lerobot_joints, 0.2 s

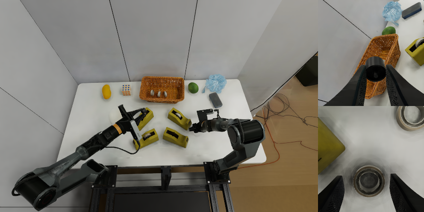R joints 13 91 -22 5 3 -4, 255 -245 33, 37 7 -93, 19 -98 0, 53. L joints -33 58 -18 32 -26 15, 236 84 272, 68 -71 -21, -62 -40 -67, 23. Camera -154 -1 974, 52 0 -86, -4 -100 -2
{"right_j1.pos": 13.4, "right_j2.pos": 90.7, "right_j3.pos": -22.1, "right_j4.pos": 4.7, "right_j5.pos": 2.9, "right_j6.pos": -4.2, "right_grip.pos": 53, "left_j1.pos": -33.0, "left_j2.pos": 58.1, "left_j3.pos": -18.5, "left_j4.pos": 31.8, "left_j5.pos": -25.5, "left_j6.pos": 14.9, "left_grip.pos": 23}

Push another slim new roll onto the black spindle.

{"right_j1.pos": 13.2, "right_j2.pos": 95.6, "right_j3.pos": -21.3, "right_j4.pos": 3.1, "right_j5.pos": -3.1, "right_j6.pos": -2.4, "right_grip.pos": 54, "left_j1.pos": -33.0, "left_j2.pos": 58.1, "left_j3.pos": -18.5, "left_j4.pos": 31.8, "left_j5.pos": -25.5, "left_j6.pos": 14.9, "left_grip.pos": 0}
